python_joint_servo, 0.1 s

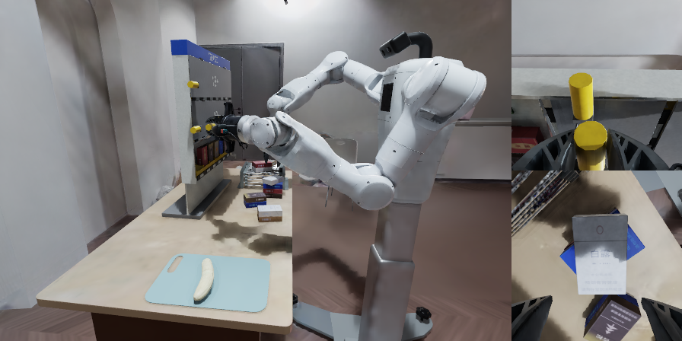R joints 35 -45 -59 -97 -97 -45 -23, 448 -241 168, 12 7 -99, -81 59 -5, 66. L joints 67 -97 -99 -101 -103 35 40, 609 92 356, 86 -50 -1, 0 -1 100, 20. Camera 317 903 447, 17 -95 -27, -98 -17 0
right.servo_j([0.612, -0.784, -1.023, -1.699, -1.698, -0.787, -0.407])
right.gripper.move(0.066)
left.servo_j([1.166, -1.700, -1.732, -1.770, -1.802, 0.614, 0.704])
left.gripper.move(0.020)

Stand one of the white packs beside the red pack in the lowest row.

right.servo_j([0.596, -0.867, -1.054, -1.625, -1.744, -0.790, -0.527])
left.gripper.move(0.016)
